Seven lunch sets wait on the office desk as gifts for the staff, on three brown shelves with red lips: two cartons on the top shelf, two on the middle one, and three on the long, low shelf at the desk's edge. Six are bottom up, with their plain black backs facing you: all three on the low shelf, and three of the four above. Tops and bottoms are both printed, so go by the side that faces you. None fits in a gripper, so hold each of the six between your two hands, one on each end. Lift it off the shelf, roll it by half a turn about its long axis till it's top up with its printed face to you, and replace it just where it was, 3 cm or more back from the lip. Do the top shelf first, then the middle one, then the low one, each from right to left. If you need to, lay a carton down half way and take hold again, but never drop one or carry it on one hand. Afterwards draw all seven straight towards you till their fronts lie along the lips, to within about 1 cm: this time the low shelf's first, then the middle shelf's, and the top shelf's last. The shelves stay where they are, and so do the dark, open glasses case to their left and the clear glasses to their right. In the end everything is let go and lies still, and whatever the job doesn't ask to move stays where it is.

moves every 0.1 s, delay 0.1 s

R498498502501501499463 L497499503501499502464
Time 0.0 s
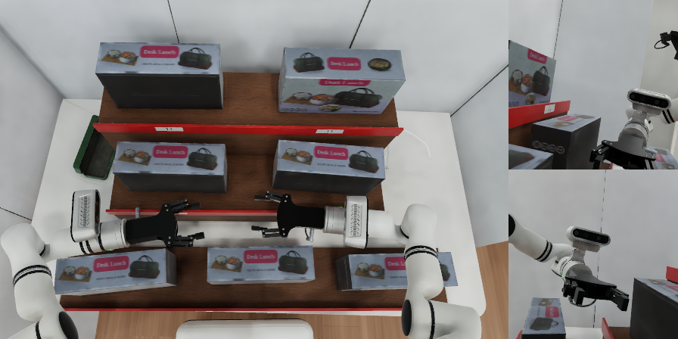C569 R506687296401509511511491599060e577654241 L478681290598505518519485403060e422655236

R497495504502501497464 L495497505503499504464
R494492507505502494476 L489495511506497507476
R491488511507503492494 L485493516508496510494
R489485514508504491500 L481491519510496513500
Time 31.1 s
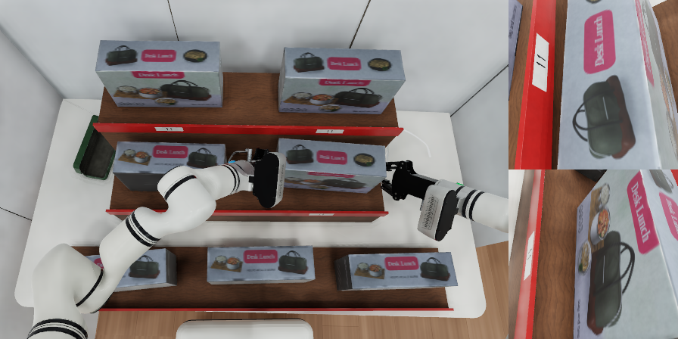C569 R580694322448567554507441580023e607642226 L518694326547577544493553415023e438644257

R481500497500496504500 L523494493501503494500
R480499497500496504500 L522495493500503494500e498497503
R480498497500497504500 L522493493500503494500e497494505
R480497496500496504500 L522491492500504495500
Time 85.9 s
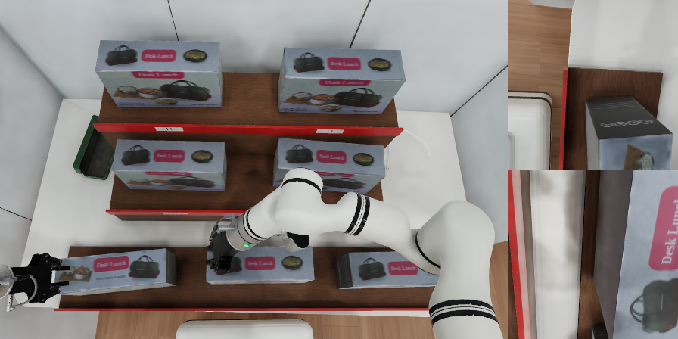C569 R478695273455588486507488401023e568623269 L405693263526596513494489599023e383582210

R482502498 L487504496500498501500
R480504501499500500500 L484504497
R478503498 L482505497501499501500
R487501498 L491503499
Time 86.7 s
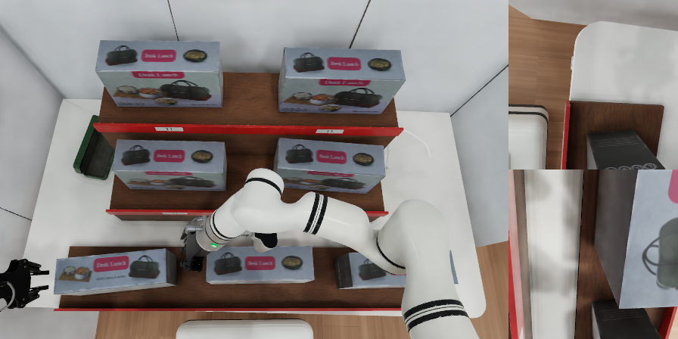C569 R467697273455588485508487401023e555624269 L396696261524596514492487599023e383584207

R492500500499500501500 L494502500
R493500500 L495502500
R493501500 L495502500
R493501499 L495502500
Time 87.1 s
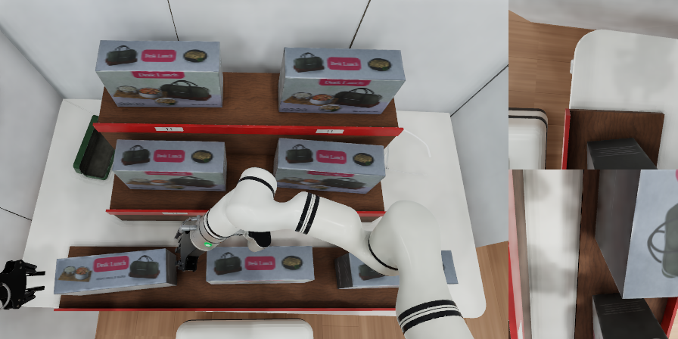C569 R464698273454588484508486401023e553624269 L394697261523596515492487599024e382585207

R494500500 L496501500
R496499500
R498499501 Le500503495
Le500503496
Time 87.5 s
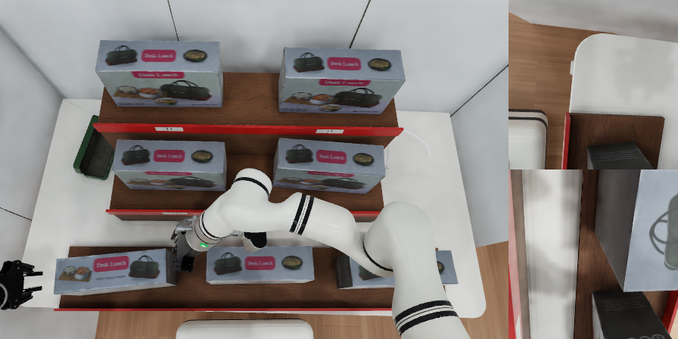C569 R463698273454588484508486401023e551624269 L393697262523596515492487599024e382586206

hold
hold
hold
hold
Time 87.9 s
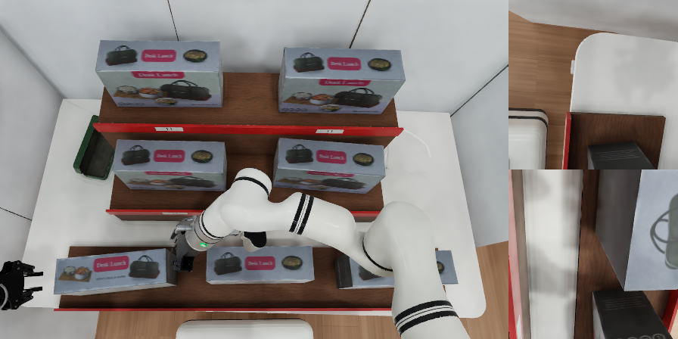C569 R463698273454588484508486401023e551624269 L393698261524596515492487599024e382587206

hold
hold
hold
R500505499 L500506500
R500511498 L500512501
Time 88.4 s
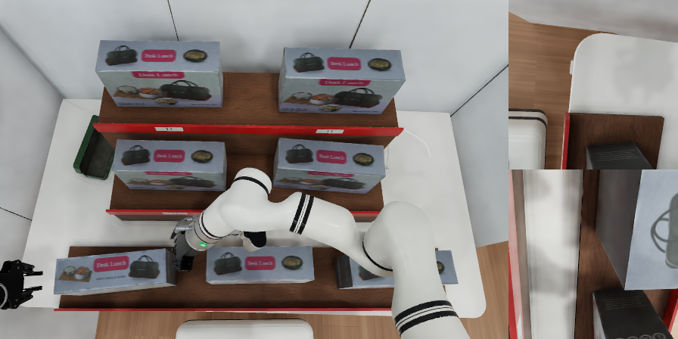C569 R463698273454587484508486401023e551624268 L393698261523596515492487599024e382588206

R502523497 L501522503501500500500
R502531496 L500529505
R501533495500499499500 L501532505
R500532494 L501531506
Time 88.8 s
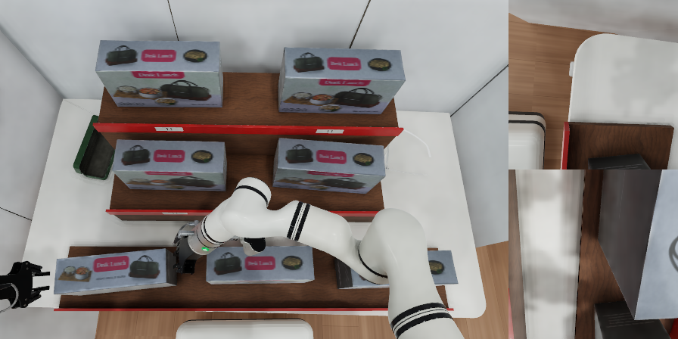C569 R463707272454588484509487401023e550628266 L392708262523596515491486599024e381595207

R498525494 L505524505
R495518495e493502497 L508517505
R490510497e489496499 L511510505
R487504498 L513505504
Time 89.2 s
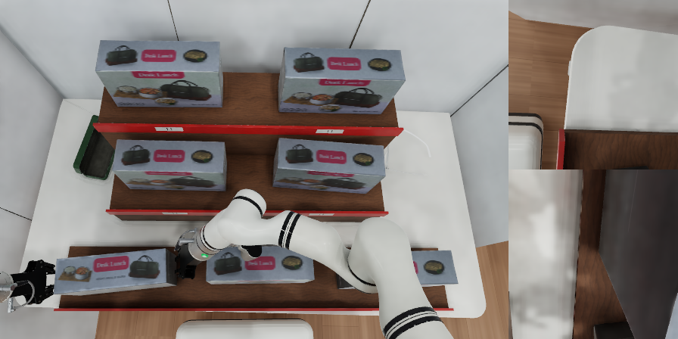C569 R461717271455588484509487401023e547632264 L394717264523596515491486599024e380602209

R483497493499500503500 L523500503500500497500
R479491490498500506500 L531498503500501494500
R480488491498500506500 L528496502500501494500e501507496
R482486491498500505500 L525494502500501494500e500505495
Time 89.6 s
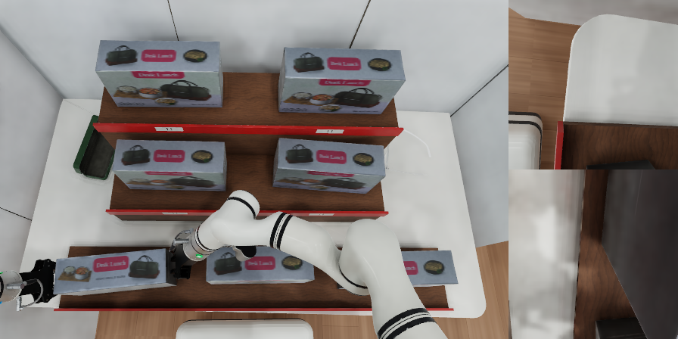C569 R459718271455588484509487401023e545630264 L397717264522596515491487599024e380602210

R483476492498501508500e508490508 L525486501501501492500
R483468493498501511500e517489512 L525477503501501491500
R485459497498502513500 L527468504501501489500
R489455498498503514500 L529463505502502487500
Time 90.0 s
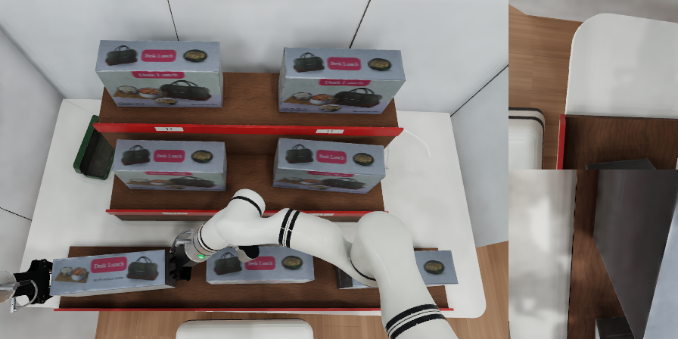C569 R460712270451586483510486401023e549628266 L397712264525596515492487599024e380601208

R493454499498502515500 L532462504501501486500
R495454501499503515500 L534462505501501486500
R498454501498504515500 L535462505501502486500
R500454501498503516500 L536463505501502486500
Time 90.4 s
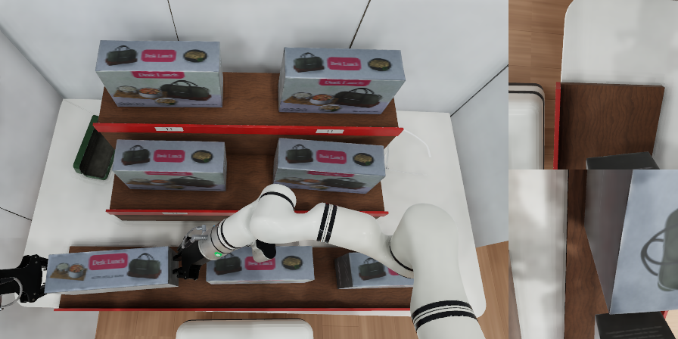C569 R465698270440578484509486401023e566627268 L403697264537592515493487599024e381595206

R503456501498503515500 L539463506501502486500e500500497
R506457501498503515500 L540463506501503486500e500502497
R510459501498503514500 L543466505502504485500
R512461501498504514500 L544467506502503484500
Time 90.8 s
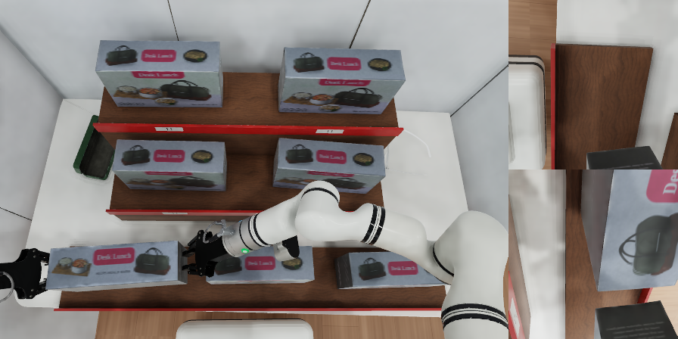C569 R471687270430570484508486401023e580627265 L409686266546587515494487599024e381594205

R514463501498504514500 L545467506502503483500
R517465501498504514500 L546467507502504483500
R519468501498504514500e531514472 L547468507502505482500
R522472499497503513500e528515469 L548469506502505481500
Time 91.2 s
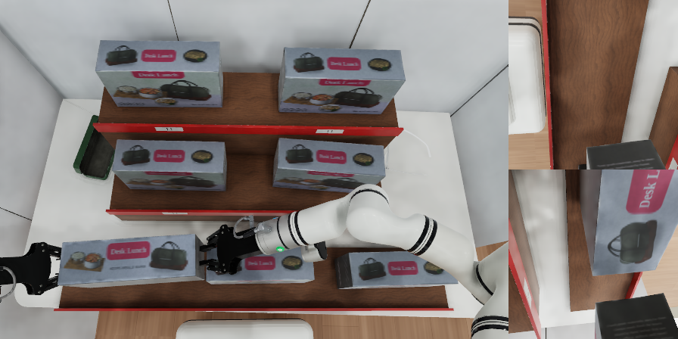C569 R483675272419557488506488401023e596630254 L421676268561578514495487599024e381596207

R523475498497503513500 L548472506502506481500
R524476499497503513500 L548473506502506480500
R525478498497503513500 L548475506502506479500e500531511
R526481498497503513500 L547476505502506479500e502534513
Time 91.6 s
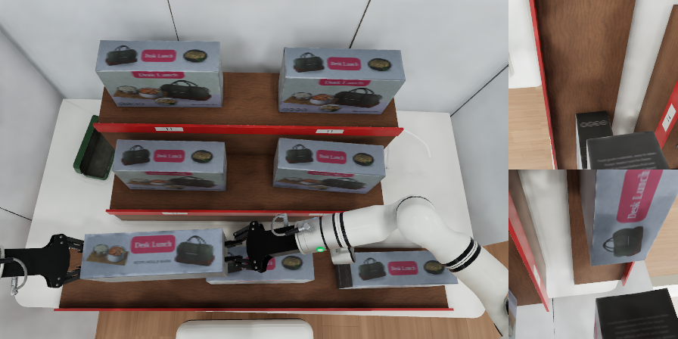C569 R494669273411545491504488401023e604634242 L433671270574566511497487599024e380602210

R526483499497503513500 L546478505502506479500
R526484499497502513500 L545479505502506478500
R527485499498502513500 L544481505502506478500
R527486499498502514500e498513479 L543482505502506479500
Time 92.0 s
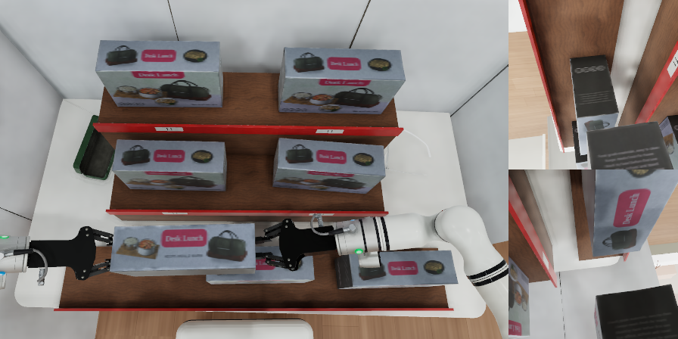C569 R509665274404529496501488401023e609639230 L449666273590543507499486599024e383616216

R526488499498501514500e495513484 L542484504502506480500
R525489499498501513500 L540486503501506481500
R513490498498500508500 L527489501501504487500
R511492498499500507500 L523489501501503489500e512521509
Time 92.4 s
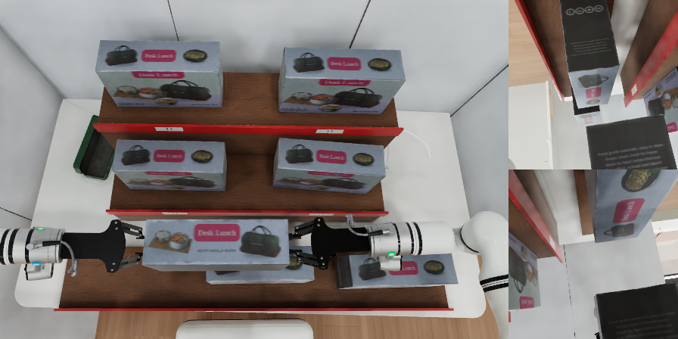C569 R520663275401516498499487401023e608642225 L460663275597525503500486599024e387627222

R513491498500500508500 L525489500501504488500
R513493498499500508500 L525491500501504488500
R507493498500499506500 L519493500501503492500
R505494498500499505500 L516493499501502493500
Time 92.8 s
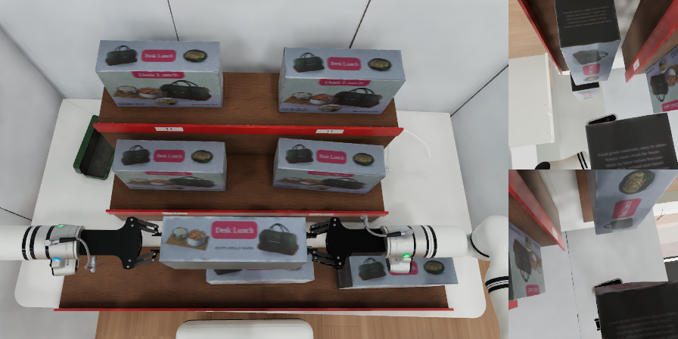C569 R527662275400508500499486401023e608642224 L467662276599512501501486599023e392634225

R504493499501499505500 L515493499501502493500
R503494498500498504500 L514494499501503494500
R502494498500498504500 L512494499501503495500
R502495498500499504500 L512495499501502495500
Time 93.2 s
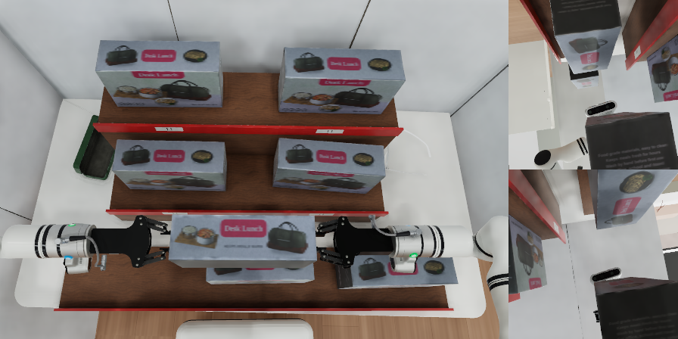C569 R530661276400504501499486401023e607642226 L471661276600506500501486599023e394637227

R501495498500499504500 L512495498501502495500
R501496498501498503500 L511495498501502495500
R501496498501498503500 L510495498501502495500
R499496497 L508495498500502497500
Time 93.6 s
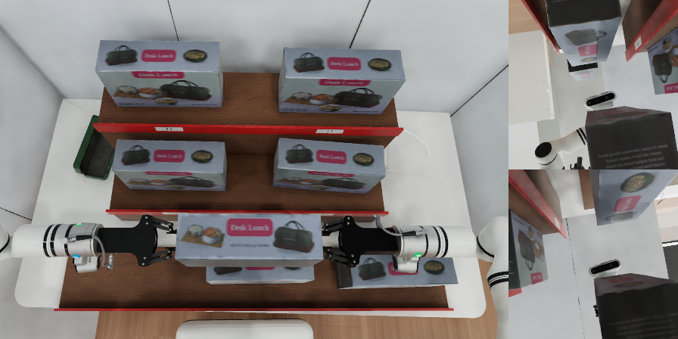C569 R532661276400501501499487401023e606642227 L474661276600501499501485599023e396639228

R496496497 L506496498
R495496497 L505496498
R496496496 L505496498
R496496496 L505496498
R495496497 L505496498
R495496497 L505496498
R495496497 L505496498
R495496497523499502500 L505496498524502499500
R495496496546499503500 L505496497547501500500
